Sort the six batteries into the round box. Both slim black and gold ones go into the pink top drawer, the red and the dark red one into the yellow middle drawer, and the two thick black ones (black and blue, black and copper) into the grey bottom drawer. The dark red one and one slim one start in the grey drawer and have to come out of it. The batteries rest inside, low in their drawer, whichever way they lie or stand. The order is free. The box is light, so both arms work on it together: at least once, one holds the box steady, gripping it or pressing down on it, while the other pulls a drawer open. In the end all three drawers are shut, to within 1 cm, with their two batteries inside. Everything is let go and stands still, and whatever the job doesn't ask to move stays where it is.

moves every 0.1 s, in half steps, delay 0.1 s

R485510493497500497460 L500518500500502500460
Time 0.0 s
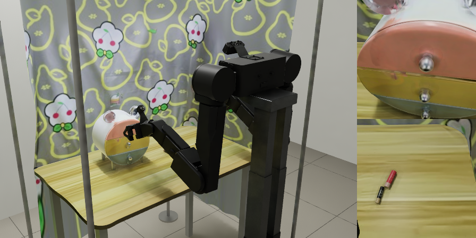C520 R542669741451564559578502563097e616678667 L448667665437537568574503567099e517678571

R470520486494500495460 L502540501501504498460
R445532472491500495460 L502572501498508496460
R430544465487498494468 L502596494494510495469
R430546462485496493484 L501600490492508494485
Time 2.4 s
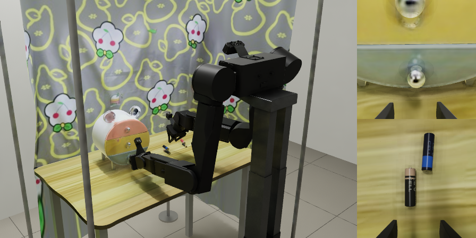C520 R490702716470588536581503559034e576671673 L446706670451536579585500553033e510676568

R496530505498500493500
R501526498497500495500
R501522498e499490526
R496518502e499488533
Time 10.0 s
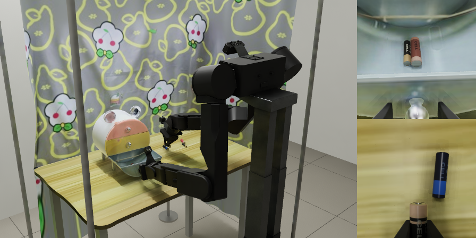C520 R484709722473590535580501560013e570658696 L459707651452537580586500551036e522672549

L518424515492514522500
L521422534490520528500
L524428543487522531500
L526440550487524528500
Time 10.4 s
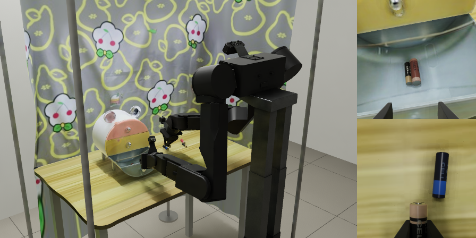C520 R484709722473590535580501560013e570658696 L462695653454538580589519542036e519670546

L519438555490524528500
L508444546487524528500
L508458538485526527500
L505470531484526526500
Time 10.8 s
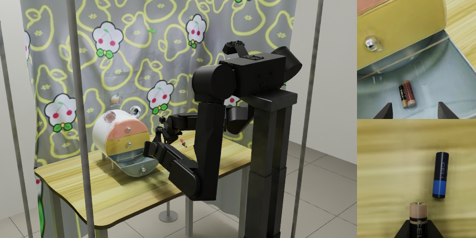C520 R484709722473590535580501560013e570658696 L464688659460540582589537526036e511669547

L504478527482526524500
L504482527482526521500
L499486523482526521500
L499490520481526523500
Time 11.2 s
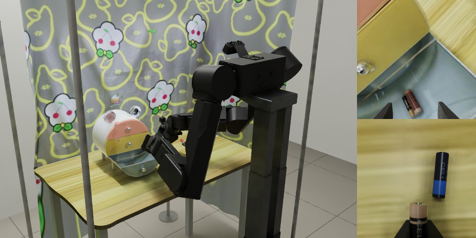C520 R484709722473590535580501560013e570658696 L465686663469547583586552503036e499665548

L497496516479526522500
L499498517479526522500
L494498516479524522500
L496498517480524520500
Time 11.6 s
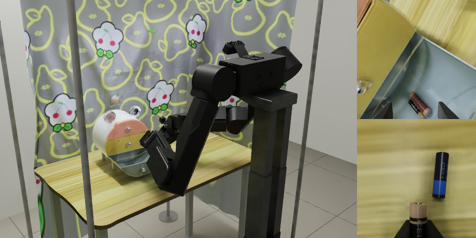C520 R484709722473590535580501560013e570658696 L465686665477556580576562479036e487660550

L493502515479524522500
L493504515478524520500
L493504515478524520500
L493502515479524522500
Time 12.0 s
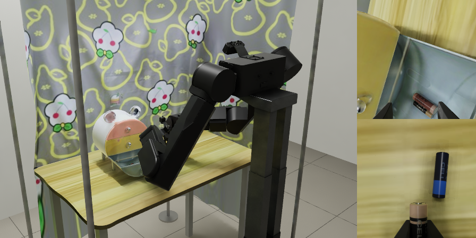C520 R484709722473590535580501560013e570658696 L465687666482565574562566457036e477656555

L493504512479524522500
L491504514476524522500
L491504514478524520500
L490500518479524522500
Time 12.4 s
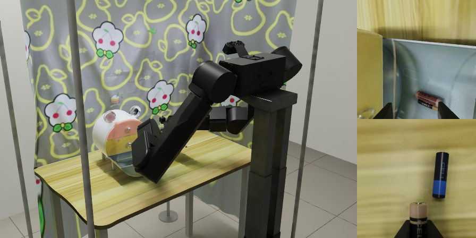C520 R484709722473590535580501560013e570658696 L465688668485575564540564434036e467650562

L493504512478524520500
L491504514478524520500
L491502514479524522500
L493500512488514514500
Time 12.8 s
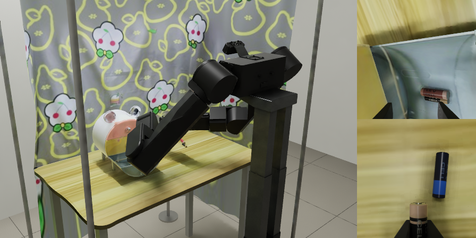C520 R484709722473590535580501560013e570658696 L464689669484582555522557421036e462646569

L495498509496504505500
L497502503
L499500504
L500500506
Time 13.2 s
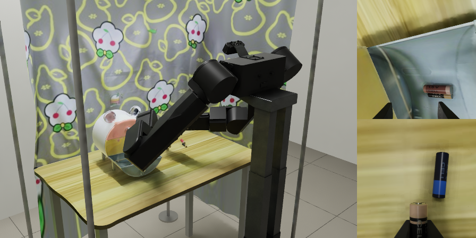C520 R484709722473590535580501560013e570658696 L463690670483584552517555418036e460644572

L500498506
L500498506
L500498506
hold
hold
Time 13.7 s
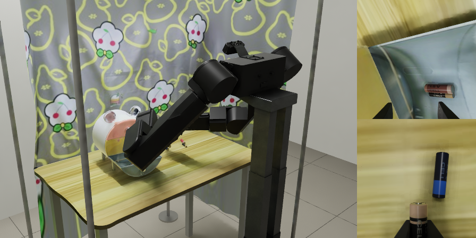C520 R484709722473590535580501560013e570658696 L463689670483584552516555418036e459644573

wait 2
L497502503491510508500
L496504505481520516500
L491500511482526519500
L494504510481528516500
L494512500480528515500
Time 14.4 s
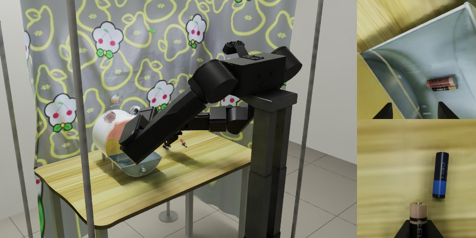C520 R484709722473590535580501560013e570658696 L462690671482588545499545411036e455639579

L490512499480528515500
L484512494481530513500
L475512489483530514500e465426533
L469514481481530513500
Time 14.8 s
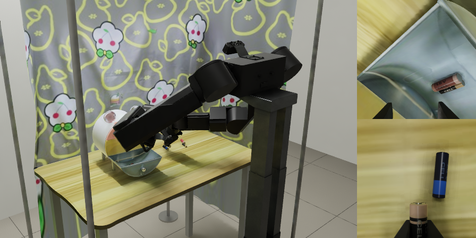C520 R484709722473590535580501560013e570658696 L462693672484591538475533409036e449628588

L469516481483532511500
L471516481485532508500
L470520477485534506500
L467520474485532506500
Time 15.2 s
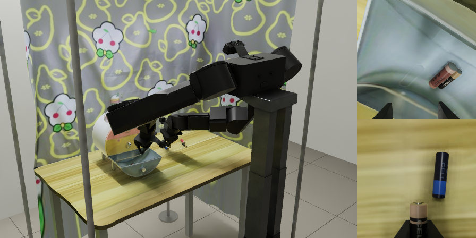C520 R484709722473590535580501560013e570658696 L458696670489594532447521418036e444614594

L461518475486530507500
L467518477487530503500
L470518477487526503500
L471512481491518505500
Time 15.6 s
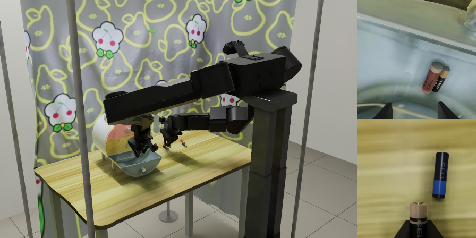C520 R484709722473590535580501560013e570658696 L454699668494596527430515430036e442607597

L476510485495514503500
L481508489496516502500
L477508484493514502500
L478506486495510503500
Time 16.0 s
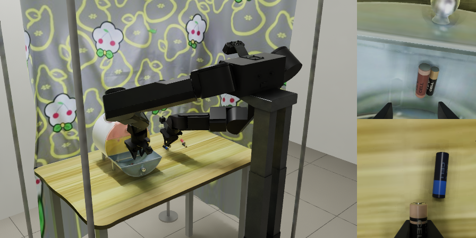C520 R484709722473590535580501560013e570658696 L452701666496597524421512440036e442605598

L481506489495510503500
L483506489496512502500
L485504493497506503500
L490500494
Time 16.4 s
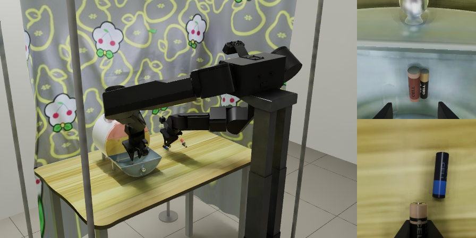C520 R484709722473590535580501560013e570658696 L449702665497598521416509446036e442603599

L495500496
hold
hold
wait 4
L496514502497500497486
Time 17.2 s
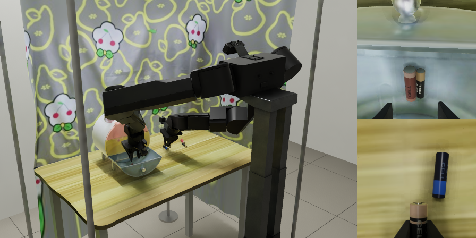C520 R484709722473590535580501560013e570658696 L449702665496598521416509446036e442603599

L492530506494500495486
L488542511491500495493
L498548514490500494500
L514552509490502494500
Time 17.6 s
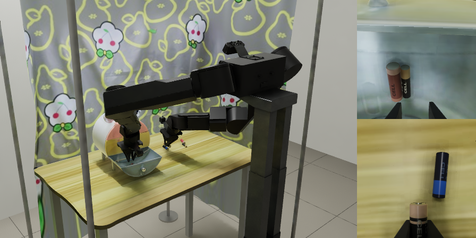C520 R484709722473590535580501560013e570658696 L443705666498599517417507445022e443604602

L517552501490502494500
L515544497492500494500
L516538500
L520532501
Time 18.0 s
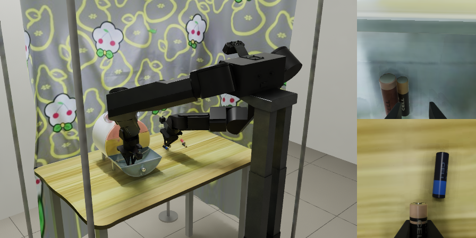C520 R484709722473590535580501560013e570658696 L443711666499599513416507445022e444607607

L523528501
L524524502
L523522504
L523520501
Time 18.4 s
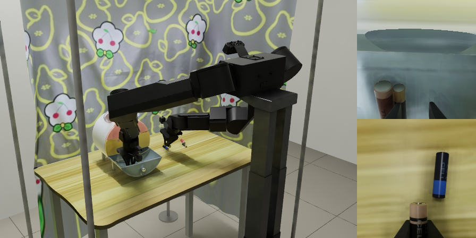C520 R484709722473590535580501560013e570658696 L443713666499599513417506445022e445609608

L524520502
L524518502
L524516502
L524516502498502496483
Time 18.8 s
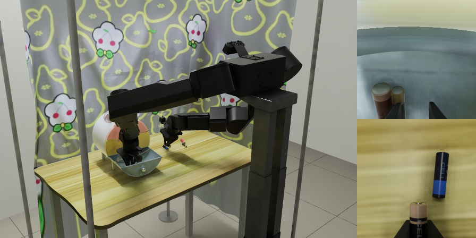C520 R484709722473590535580501560013e570658696 L443713666499599512417506445022e445610608

L524516502498502496483
L520512501500502497493
L508506499500500497505
L503500500501500498505
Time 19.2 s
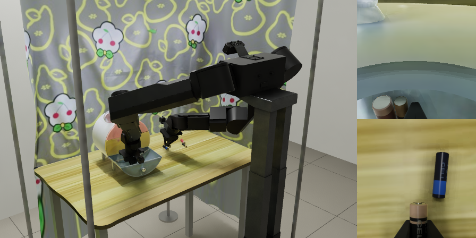C520 R484709722473590535580501560013e570658696 L446715667501599512416507446000e446611609

L499500502500500500505
L498500499500500500505
L500500500500500500505
L498500499500500500505
L498500499500500500505
L500486497500500500505
L498472496500500500505
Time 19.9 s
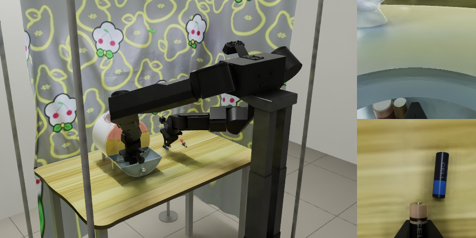C520 R484709722473590535580501560013e570658696 L446716666501599512416508446000e445610608

L500448497502500501505
L490428497503500503505
L486424501504500501505
L489438501504500501505
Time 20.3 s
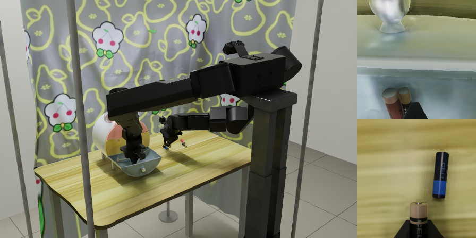C520 R484709722473590535580501560013e570658696 L447709665501599511416507446000e444607606

L497464500503500500505
L496478502503500500505
L492484504502500501505
L490486502502498501505
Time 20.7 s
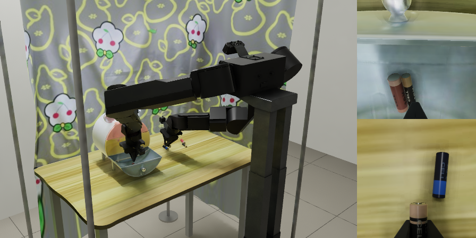C520 R484709722473590535580501560013e570658696 L447704664502599511416508446000e443603604

L489484504502498501505
L491484505502498501505
L489488504502500501505
L494494500502500501505
L497498497500500500505
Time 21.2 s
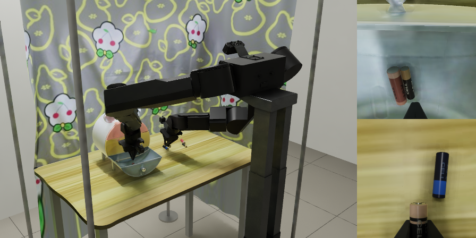C520 R484709722473590535580501560013e570658696 L446703665502599512416508446000e443602603

L500498500500500500505
L499500502502500501505
L500500503500500500505
L500500500500500500505
L499500502500500500505
L514504509500492500537
L524510518500486500537
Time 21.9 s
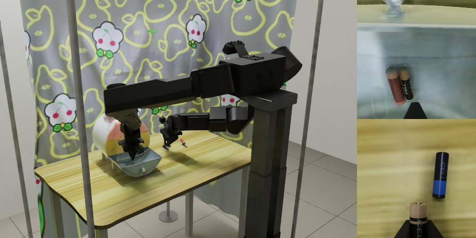C520 R484709722473590535580501560013e570658696 L445703664501599512417507444006e443602603

L533520520501492496524
L537532521501500493506
L530544507497500495500
L519546503497496497500
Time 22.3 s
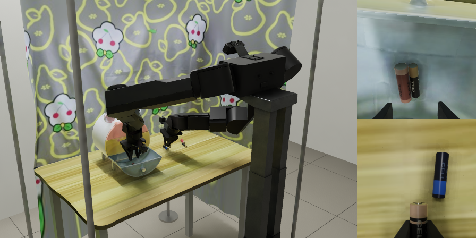C520 R484709722473590535580501560013e570658696 L448704667500599513421508440036e443604605

L515542504
L516544506498496496500
L515540504
L515534504
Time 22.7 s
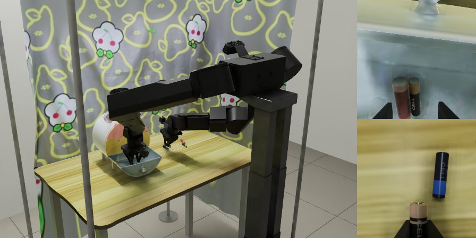C520 R484709722473590535580501560013e570658696 L448711668500599512422508437036e445608608

L513528503
L516524503
L517522501
L517520501
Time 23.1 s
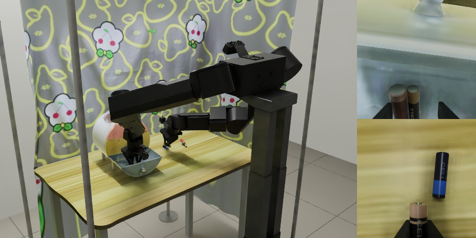C520 R484709722473590535580501560013e570658696 L448713668500599512423508437036e445610609

L516520503
L516518503
L517518501
L517516501
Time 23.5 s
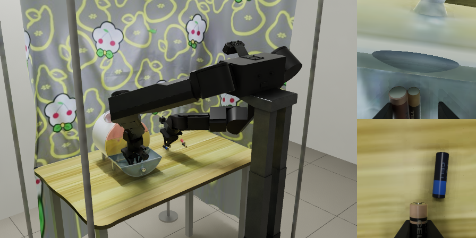C520 R484709722473590535580501560013e570658696 L448713668500599512423508437036e446611609

L517516501500500497482
L517516501498500499482
L518516500497502497490
L517514499
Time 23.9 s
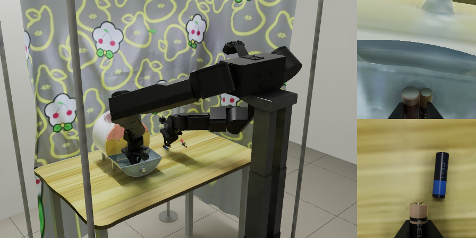C520 R484709722473590535580501560013e570658696 L448714669500599513423508437018e446611609

L512514495
L509510495
L507508495
L505504497
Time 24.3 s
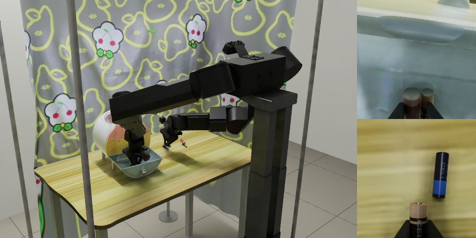C520 R484709722473590535580501560013e570658696 L449714670501599513423509437018e446612610

hold
hold
L500486497
L498472496
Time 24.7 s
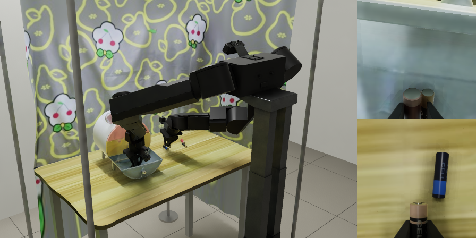C520 R484709722473590535580501560013e570658696 L450715669501599512423509437018e446612610

L494448495
L490428497
L474420499506498502500
L473428501507496504500
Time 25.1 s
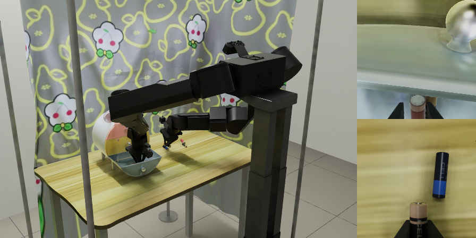C520 R484709722473590535580501560013e570658696 L453709667503599510422509438018e445609608

L480454502505496504500
L486470507
L482474509
L481474510
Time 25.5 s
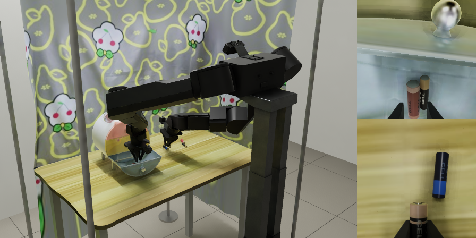C520 R484709722473590535580501560013e570658696 L453705666503599510422509438018e444606606

L481474510
L482480506
L487492500
L496496499
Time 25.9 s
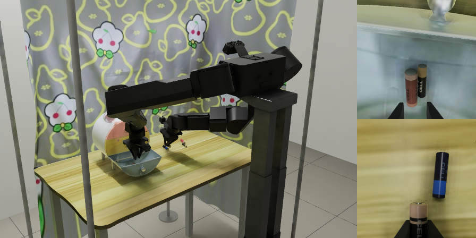C520 R484709722473590535580501560013e570658696 L451702667501599512422508437018e443604605

hold
hold
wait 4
L500518503503502497517
L500536503504504495517
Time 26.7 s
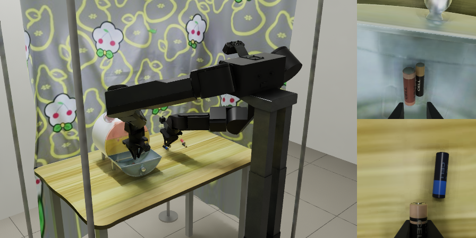C520 R484709722473590535580501560013e570658696 L451702668502599513422509438021e443604605

L497550497501504496510
L502558494500502494500
L505542494
L509534502498502499500
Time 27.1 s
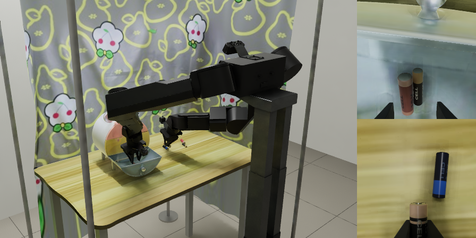C520 R484709722473590535580501560013e570658696 L449707667505599515422513439034e444607605

L515530510500506497500
L516530506
L516532500
L513530500
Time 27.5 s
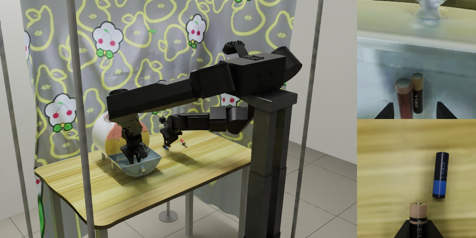C520 R484709722473590535580501560013e570658696 L449710668506599516421514440034e444609606

L514528502500504497500
L516528503
L513528500
L514526502
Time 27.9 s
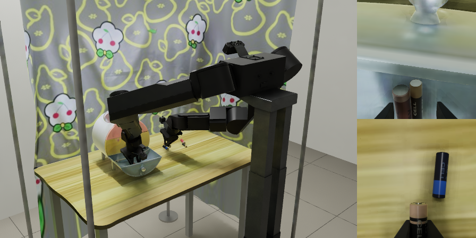C520 R484709722473590535580501560013e570658696 L449712668507598516421515441034e445610606

L516524503
L515522504
L514522502
L516520500
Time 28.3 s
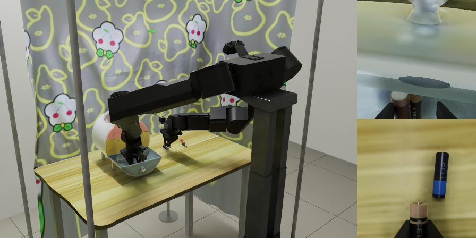C520 R484709722473590535580501560013e570658696 L449714669507598516421515441034e445611607

L517520499
L517520499497502500484
L517520499497502500484
L514514499498502499492
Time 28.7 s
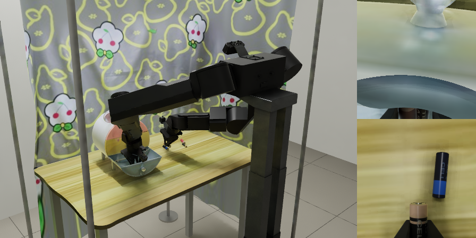C520 R484709722473590535580501560013e570658696 L449715669506598516421515441023e445612608

L511510499
L511510496
L510508498
L510506498498502499506
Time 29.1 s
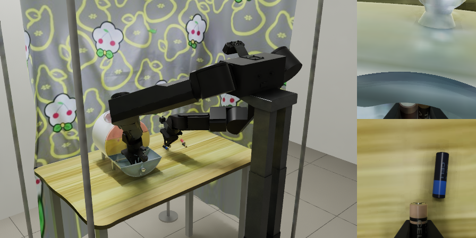C520 R484709722473590535580501560013e570658696 L449715670506598517421515441023e446612608

L508506496
L505504497
L503502497
L503502497
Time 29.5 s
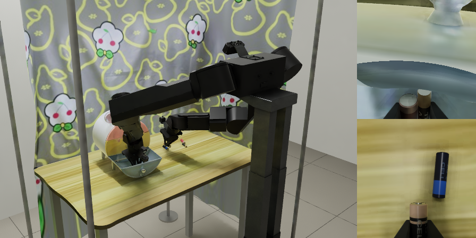C520 R484709722473590535580501560013e570658696 L450715670506598516421515441023e446613608

L503502497
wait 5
L500502497500500500514
L500502497500500500505
hold
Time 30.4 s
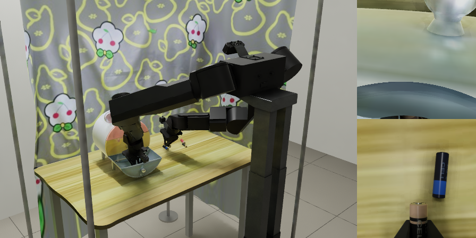C520 R484709722473590535580501560013e570658696 L451716669507598516420515441029e446613608

L493496502
L493494505
L493494505
L495494503
L495494503497498497500
L496494502492498494500
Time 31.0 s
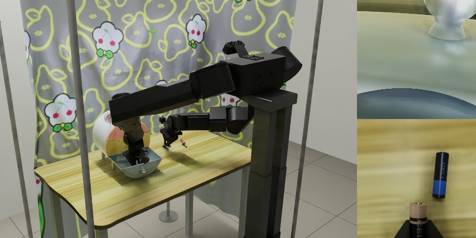C520 R484709722473590535580501560013e570658696 L451716668508599515420515442028e446613609

L493494505493498496500
L494492508496498499500
L492492509
L494492508
